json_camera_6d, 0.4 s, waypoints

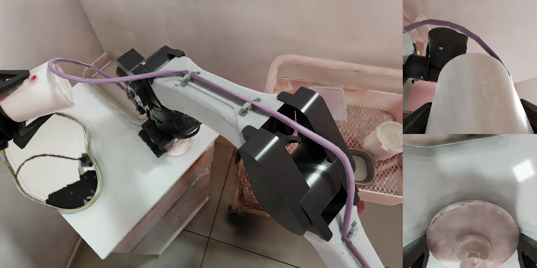R -59 11 641, 2 41 91, 75 -61 25, 73. L -255 -60 434, 89 -42 18, -11 -58 -80, 69. Camera 607, -1 -40 -92
{"right": {"position": [-0.059, 0.011, 0.641], "rotation": [-0.659, -0.681, 0.320, 0.752, -0.608, 0.254], "gripper": 0.073}, "left": {"position": [-0.255, -0.060, 0.434], "rotation": [-0.442, -0.695, 0.567, -0.111, -0.585, -0.803], "gripper": 0.069}}

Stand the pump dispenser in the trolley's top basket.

{"right": {"position": [-0.046, 0.002, 0.613], "rotation": [-0.649, -0.737, 0.185, 0.736, -0.548, 0.397], "gripper": 0.059}, "left": {"position": [-0.254, -0.060, 0.434], "rotation": [-0.441, -0.695, 0.568, -0.111, -0.585, -0.803], "gripper": 0.052}}
